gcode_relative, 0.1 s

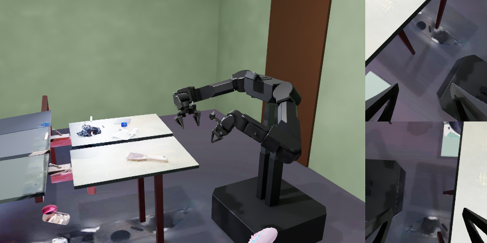R 583 -57 95, -3 56 -83, 100 6 1, 99. L 531 134 78, 31 -47 -83, -83 -55 0, 74. Base. Camera 1456 1569 794, -42 -84 -34, -89 45 0

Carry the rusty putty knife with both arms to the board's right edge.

T2 G91 G1 X0.0 Y0.0 Z0.0 A0.0 B0.0 C0.0 S74.7
M100 (base) 4.1 -2.7 0.3
